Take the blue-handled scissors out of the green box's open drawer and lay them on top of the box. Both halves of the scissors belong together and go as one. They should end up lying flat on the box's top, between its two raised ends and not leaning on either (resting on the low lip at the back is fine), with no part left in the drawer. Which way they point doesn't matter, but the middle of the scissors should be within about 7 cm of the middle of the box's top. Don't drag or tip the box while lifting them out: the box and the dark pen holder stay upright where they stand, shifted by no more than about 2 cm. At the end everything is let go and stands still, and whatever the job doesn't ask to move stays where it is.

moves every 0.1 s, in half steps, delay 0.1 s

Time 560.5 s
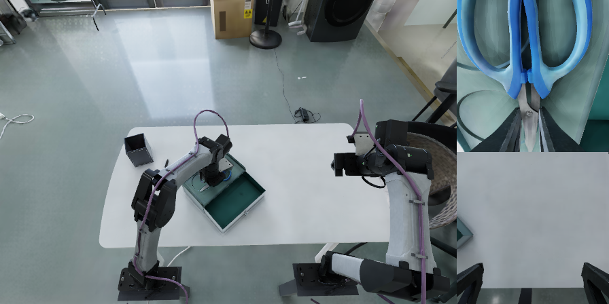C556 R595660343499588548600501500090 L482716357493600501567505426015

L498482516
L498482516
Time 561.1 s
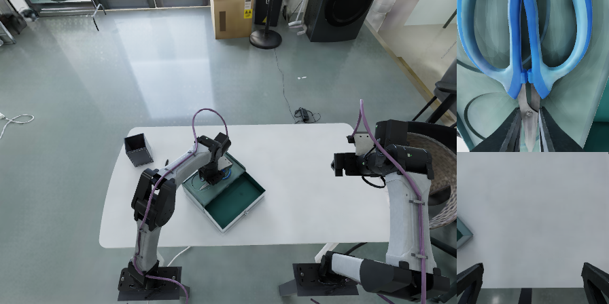C556 R595660343499588548600501500090 L481715359494600502567506426015

L501492498
L499496494
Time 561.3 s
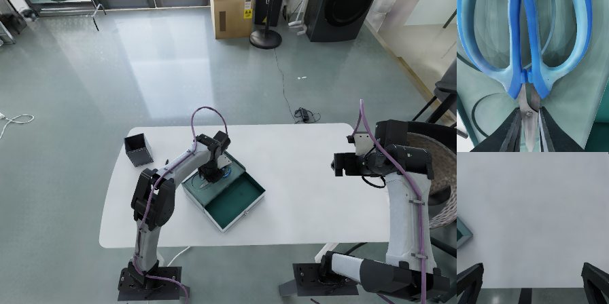C556 R595660343499588548600501500090 L482714360495600503567506426015

L499498494
L501498496
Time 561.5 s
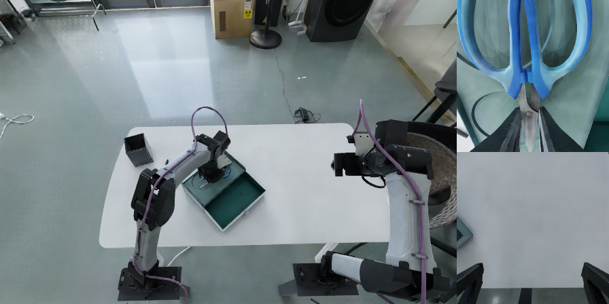C556 R595660343499588548600501500090 L481714360495600503567506426015

hold
hold
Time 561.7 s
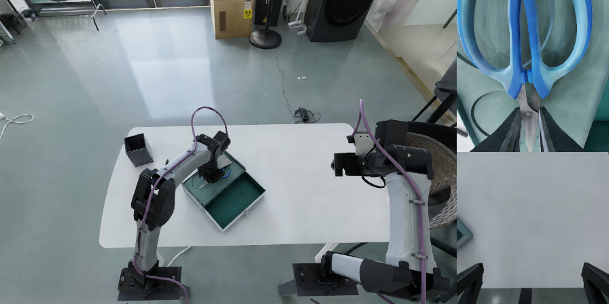C556 R595660343499588548600501500090 L481714359495600503567505426015

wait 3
L501504498
L501510498
L500512500
L500516500
L502512501503500500522
